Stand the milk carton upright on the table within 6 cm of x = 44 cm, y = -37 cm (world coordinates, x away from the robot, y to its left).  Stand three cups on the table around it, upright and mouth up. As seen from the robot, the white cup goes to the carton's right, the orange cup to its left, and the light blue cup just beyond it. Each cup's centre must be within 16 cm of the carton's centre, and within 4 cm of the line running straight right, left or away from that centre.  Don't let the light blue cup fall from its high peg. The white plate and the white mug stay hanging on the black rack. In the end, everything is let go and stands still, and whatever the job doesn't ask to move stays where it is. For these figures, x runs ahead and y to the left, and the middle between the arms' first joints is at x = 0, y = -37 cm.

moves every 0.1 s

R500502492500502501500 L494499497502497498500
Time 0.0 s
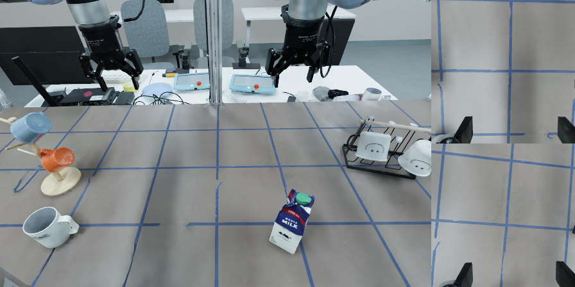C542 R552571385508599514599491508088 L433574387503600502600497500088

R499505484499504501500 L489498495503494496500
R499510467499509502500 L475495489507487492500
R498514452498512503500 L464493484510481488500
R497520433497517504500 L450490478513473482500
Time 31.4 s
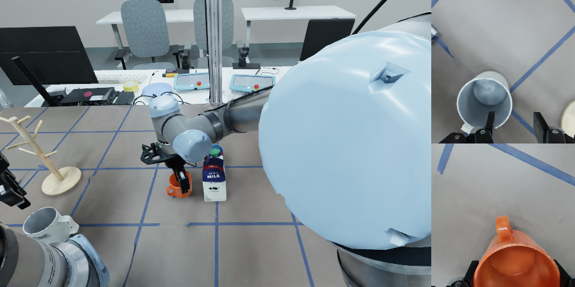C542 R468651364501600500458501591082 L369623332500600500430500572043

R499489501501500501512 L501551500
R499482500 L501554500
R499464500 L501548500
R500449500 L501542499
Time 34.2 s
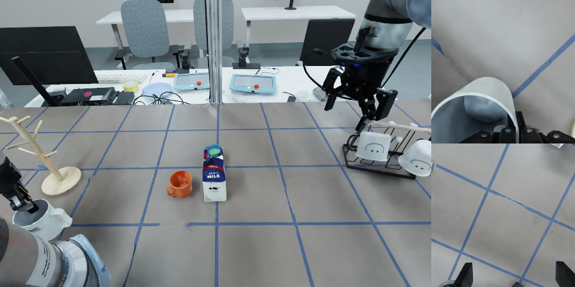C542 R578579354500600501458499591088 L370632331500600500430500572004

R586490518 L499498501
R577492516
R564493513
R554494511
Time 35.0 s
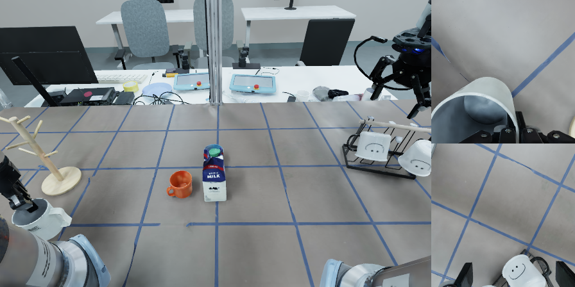C542 R606576359500600501458499591088 L370632332500600500430500572004

R506500502
R503501501
hold
hold
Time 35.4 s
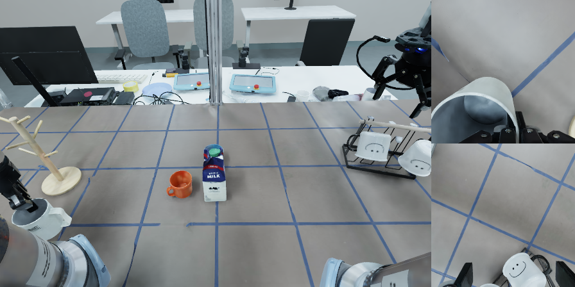C542 R607576359500600501458499591088 L370632332500600500430499572004

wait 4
L509500500500502499496
L518500500500503499496
L539499501500508500496
L556499501500512500496
L578498502500517500496
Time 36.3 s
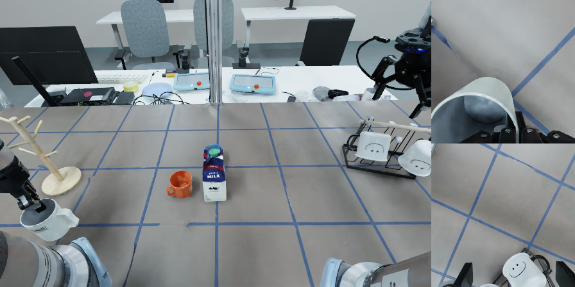C542 R607576359500600501458499591088 L378632332500600500434500575004

L595498502500520500496
L607498502500523500496
L614498501500525500496
L617499501500525500496
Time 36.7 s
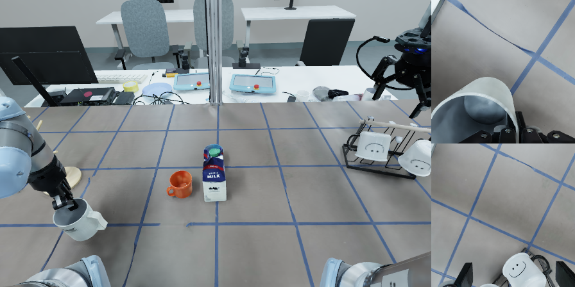C542 R607576359500600501458499591088 L402632332500600500449500586004

L619499501500526500496
L619499500500526500496
L619497502500526500496
L620497502500526500496
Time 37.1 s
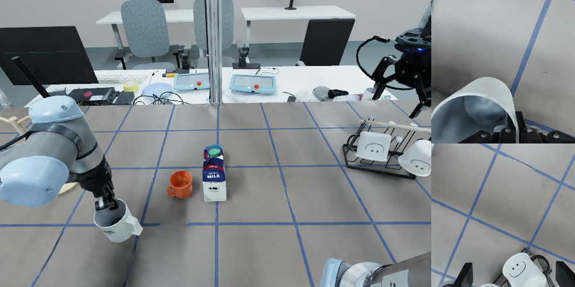C542 R607576359500600501458499591088 L430632331500600500469500595004

L621497502500526500496
L621497502500526500496
L621498502500526500496
L622498502501526500496
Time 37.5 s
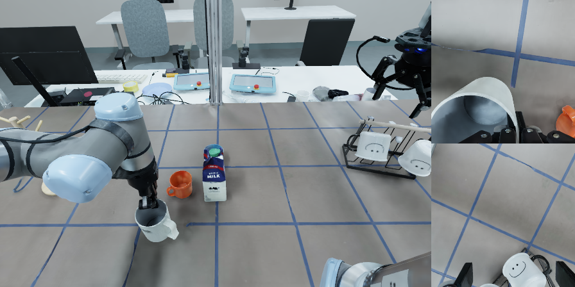C542 R607576359500600501458499591088 L459631331500600499490501599004

L622498502501526500496
L622498503501526500496
L622498503500526500496
L617499511500525500496
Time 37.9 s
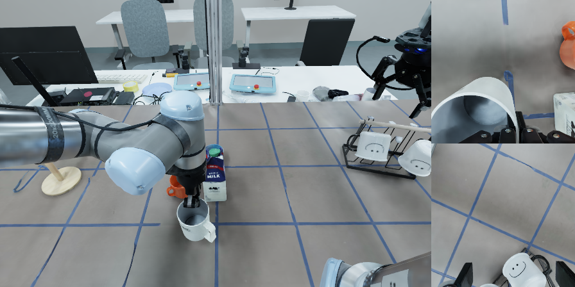C542 R607576359500600501458499591088 L488631331500600500512500599004

L612499519500525500496
L600499535500523500496
L590499549500522500496
L574499566500520500496
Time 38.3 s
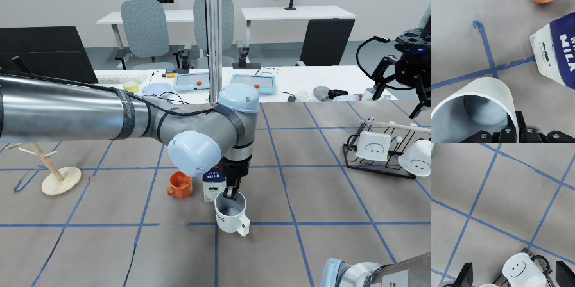C542 R607576359500600501458499591088 L513630338500600499531500595004

L561499579500518500496
L548499583500516500496
L538499584501514500496
L529500576501511500496
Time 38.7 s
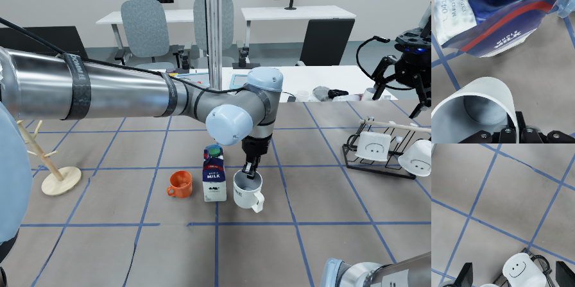C542 R607576359500600501458499591088 L526630356500600500544500590004

L524500568501509500496
L518507553500507500496
L513514541500505500496
L508522527500504500496
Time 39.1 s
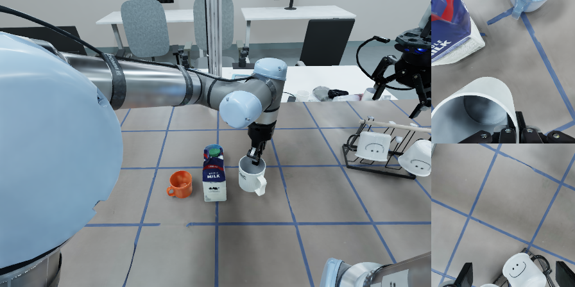C542 R607576359500600501458499591088 L532632370500600500549500587004

L505529517
L503529510
L502527506
L501523503
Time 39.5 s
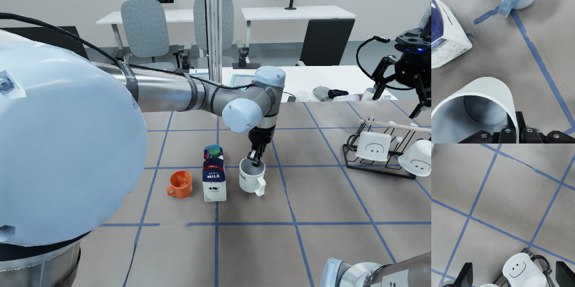C542 R607576359500600501458499591088 L533638373500600500551500586004

L500520501
L500514501
L500509500
L500505500
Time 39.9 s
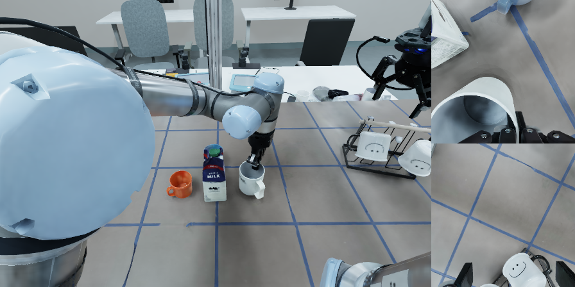C542 R607576359500600501458499591088 L533642373500600500551500586004

L500503500
hold
hold
hold
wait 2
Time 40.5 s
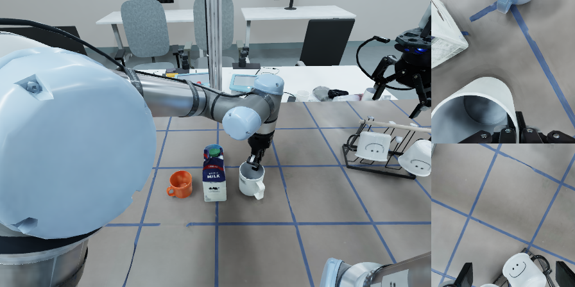C542 R607576359500600501458499591088 L533643373500600500551500586004

L500499500500500500540
L500499500500500500540
L500499500500500500540
L500498500500500500540
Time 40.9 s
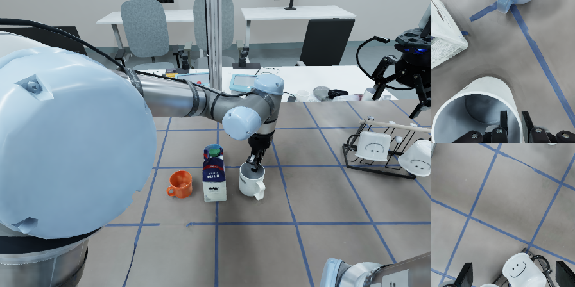C542 R607576359500600501458499591088 L533643373500600500551500586026

L500498500500500500526
L500498500500500500509
L500489501
L500481501
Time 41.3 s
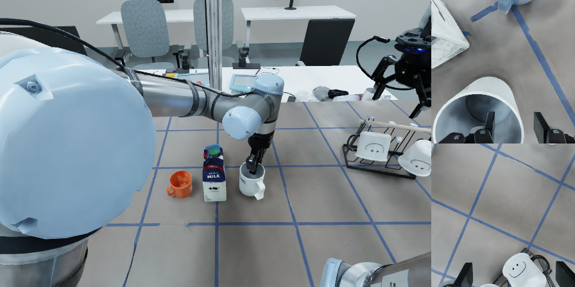C542 R607576359500600501458499591088 L533642373500600500551500586044

L500464501
L500450501
L500441501
L500437501
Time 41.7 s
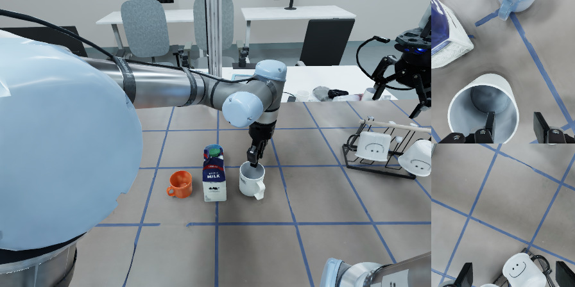C542 R607576359500600501458499591088 L533632373500600500551500586044

L500441500
L500447500
L500459500
L500468500
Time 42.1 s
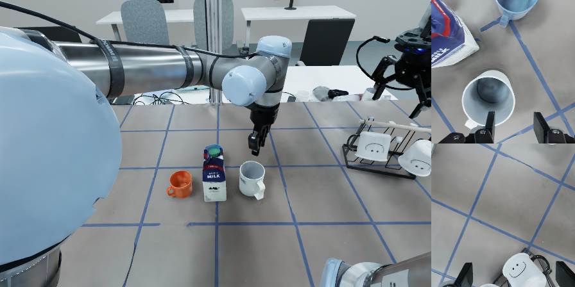C542 R607576359500600501458499591088 L533619373500600500551500586044

L500479500
L500487500
L500493500
L500496500
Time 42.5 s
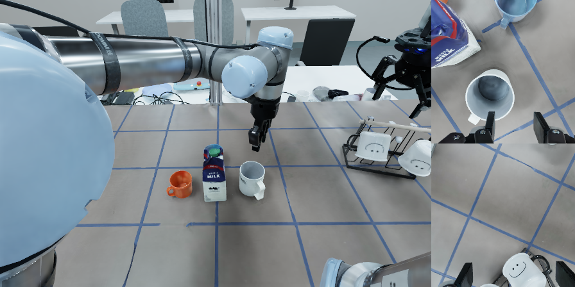C542 R607576359500600501458499591088 L533616373500600500551500586044

L501498501
hold
hold
hold
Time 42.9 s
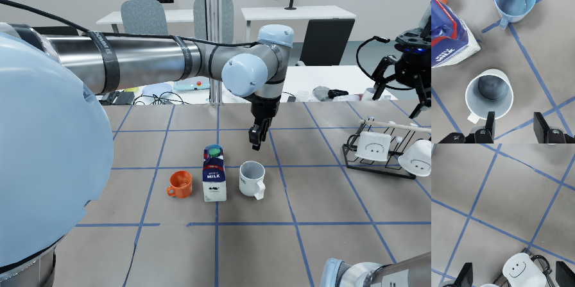C542 R607576359500600501458499591088 L533615373500600500551500586044

L500502500
L500502500
L500502500
L500502500
L500502499
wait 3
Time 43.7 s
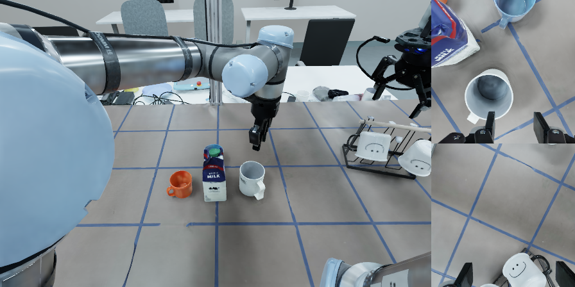C542 R607576359500600501458499591088 L533615373500600500551500586044

hold
hold
hold
hold
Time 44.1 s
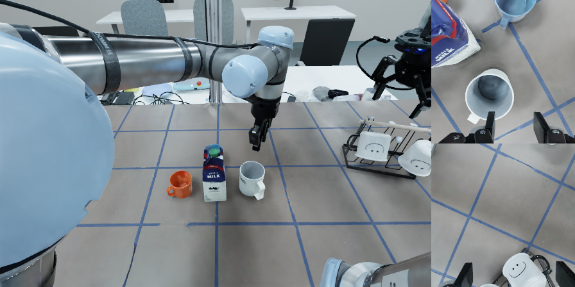C542 R607576359500600501458499591088 L533615373500600500551500586044

hold
hold
hold
hold
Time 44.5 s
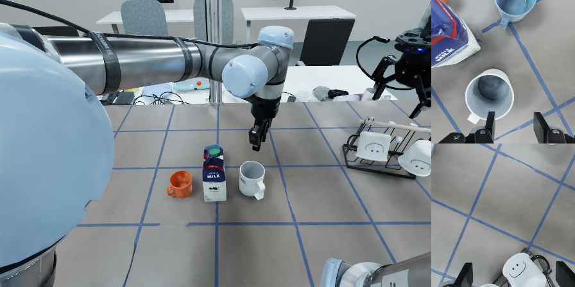C542 R607576359500600501458499591088 L533615373500600500551500586044

done
